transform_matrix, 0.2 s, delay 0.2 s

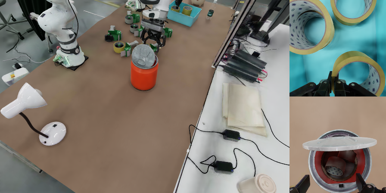R 563 -406 258, 1 -37 -93, -100 -3 0, 88. L 423 599 87, 0 0 -100, -16 -99 0, 8. Camera 850 -1141 863, -22 54 -81, 89 45 6
right matrix: 0.023 -1.000 0.011 0.563 -0.927 -0.025 -0.374 -0.406 0.374 -0.002 -0.927 0.258; gripper: 0.088
left matrix: 0.987 -0.163 0.000 0.423 -0.163 -0.987 0.001 0.599 -0.001 -0.001 -1.000 0.087; gripper: 0.008

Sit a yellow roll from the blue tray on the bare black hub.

right matrix: 0.021 -1.000 0.005 0.563 -0.927 -0.021 -0.374 -0.390 0.374 0.003 -0.928 0.268
left matrix: 0.986 -0.164 -0.002 0.423 -0.164 -0.986 -0.004 0.599 -0.002 0.004 -1.000 0.133; gripper: 0.000
